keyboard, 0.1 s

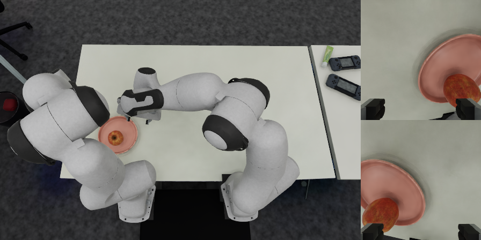R -191 1017 341, -24 86 -45, 97 22 -10, 76. L -425 1019 330, 25 87 -44, 97 -22 11, 76. Camera 1126, 1 95 32, 100 -1 0

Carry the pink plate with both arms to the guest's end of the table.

L> f1 z2
